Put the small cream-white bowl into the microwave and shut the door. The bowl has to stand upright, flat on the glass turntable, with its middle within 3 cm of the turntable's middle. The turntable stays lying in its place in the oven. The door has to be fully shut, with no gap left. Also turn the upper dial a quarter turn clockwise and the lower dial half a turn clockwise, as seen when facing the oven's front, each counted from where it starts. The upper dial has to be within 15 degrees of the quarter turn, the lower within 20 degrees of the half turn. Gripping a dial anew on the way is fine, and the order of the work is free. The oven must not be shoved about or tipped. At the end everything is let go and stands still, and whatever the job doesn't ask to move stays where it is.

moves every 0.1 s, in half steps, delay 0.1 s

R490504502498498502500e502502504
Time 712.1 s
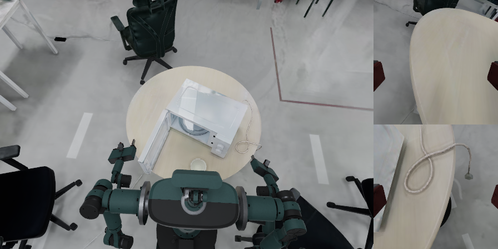C562 R617813353502562578584541465086e601799232 L412814383504540591595469509086e415802245

R462516506492496504500e505508516 L496502496
R428528512486492509500e510516532 L496502496
R403538513480488509500e516522549
R388544507474486505500e519526563
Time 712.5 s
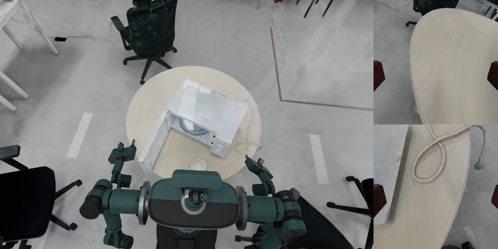C562 R603819356494569572583543465086e603801239 L412814383504540591595469509086e415802245

R388546497472488499500e521526571
R397546489472490491500e524522577
R419544480473494481500e522518583
R445538475479500473500e522514581
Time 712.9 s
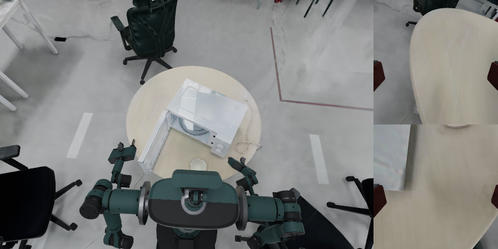C562 R580829353494584555588531463086e607806255 L412814383504540591595469509086e415802245

R471530475484504467500e520508579
R495520478490508464500e516504575
R511510483496510464500e515500565
R519502489500510468500e511498554
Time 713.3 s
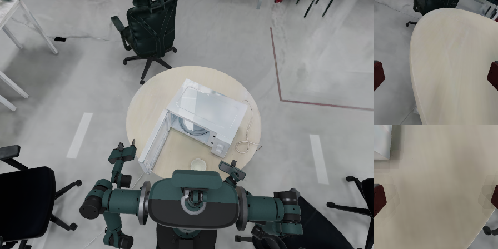C562 R577834349515587547590508457086e611807269 L412814383504540591595469509086e415802245

R520498493503508476500e510498540
R512496495503504486500e507498522
R506498498502502494500e502500506
hold
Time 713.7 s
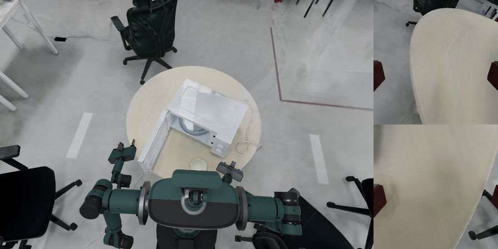C562 R580834348530583548588495453086e612807276 L412814383504540591595469509086e415802245

hold
hold
hold
R492494504502496500500e500500504
R469482520510486500500e503498518
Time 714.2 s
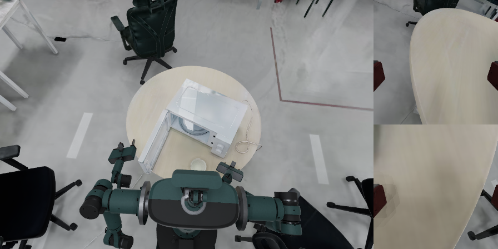C562 R580834348530582548588495453086e613807277 L412814383504540591595469509086e415802245

R440470537520474501500e508496534
R412456546528464501500e510492548
R392448543532454498500e511488560
R375446530534446498500e513484567
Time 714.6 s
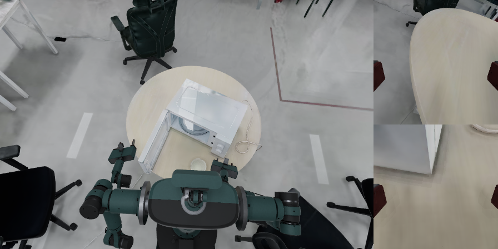C562 R565826356517573566596501474086e614806285 L412814383504540591595469509086e415802245

R366452511534440496500e516480571
R367464488532436494500e516476571
R378480468528438493500e515474569
R395498451523440489500e513472565
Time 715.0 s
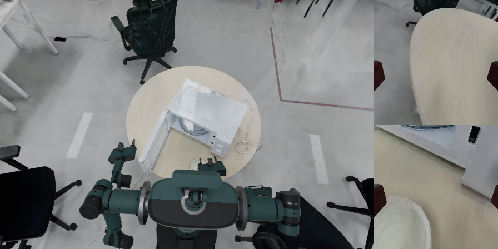C562 R536817356484554582598499520086e617801300 L412814383504540591595469509086e415802245

R415512442519444487500e513472559
R437524439515452487500e512472549
R457530446509460490500e510476540
R474526459506470492500e509482530
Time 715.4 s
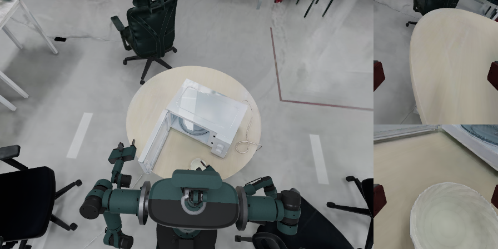C562 R517822342453546575579485559086e619796312 L412814383504540591595469509086e415802245

R489516475504484494500e505490516
R498506490502494498500e500496506
hold
hold
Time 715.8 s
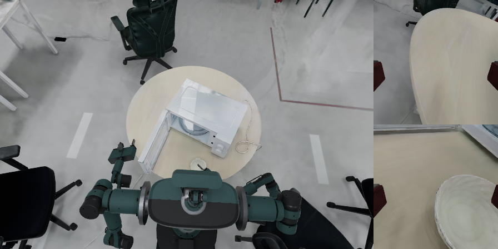C562 R516824339449546572575482564086e621794315 L412814383504540591595469509086e415802245

hold
hold
R498508504500500500460
R496514506500500500460
R496514506500500500467
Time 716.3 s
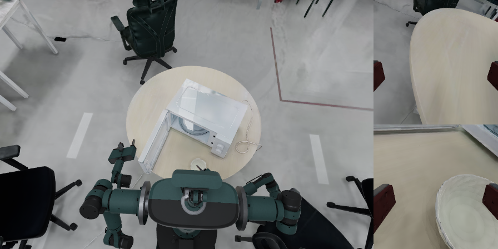C562 R516825340449546572575482564053e621793316 L412814383504540591595469509086e415802245

R496514506500500500484
R498512506500500500493
R498510504
R498508502
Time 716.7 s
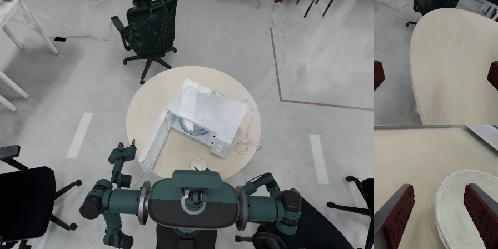C562 R515827341449546572575483564039e621793316 L412814383504540591595469509086e415802245

R498508502
R498508504
R498506504
R498506502
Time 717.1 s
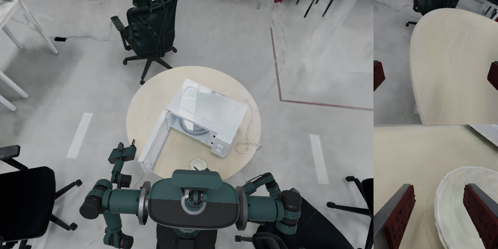C562 R515829342449546572575482564038e621793316 L412814383504540591595469509086e415802245

R498506502
R498506502
R498506502
R498504502
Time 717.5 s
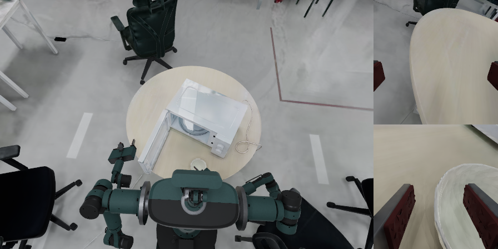C562 R515831342449546572575482564038e620793316 L412814383504540591595469509086e415802245

R498504502
R500506502
R500506504
R498504502
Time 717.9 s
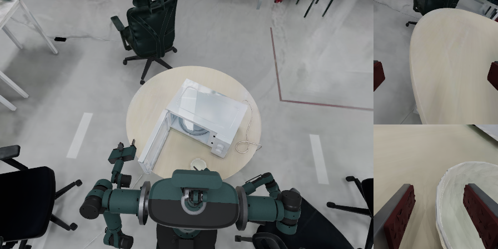C562 R514832343449546572575482564038e620793316 L412814383504540591595469509086e415802245

R498504502
R498506502
R498506502
hold
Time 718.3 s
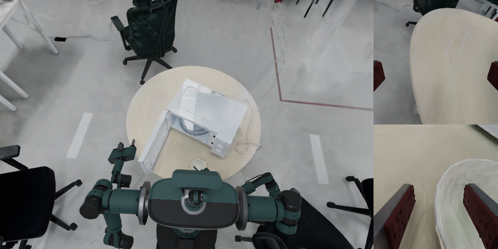C562 R514833343449546572575482564038e620793316 L412814383504540591595469509086e415802245

hold
hold
hold
R500500500500500500461
R500500500500500500461
